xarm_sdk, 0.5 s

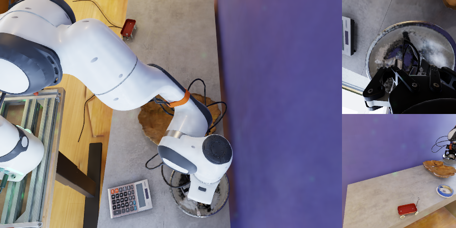R 595 -143 42, -3 -2 -100, 91 40 -4, 68. Camera 492 -321 937, 3 45 -89, 100 -7 0
arm.set_servo_cartesian([595.4, -142.6, 42.1, -177.8, 0.3, 113.7])
arm.set_gripper_position(664)

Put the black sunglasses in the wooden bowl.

arm.set_servo_cartesian([600.2, -142.6, 34.4, -180.1, -0.3, 114.2])
arm.set_gripper_position(665)
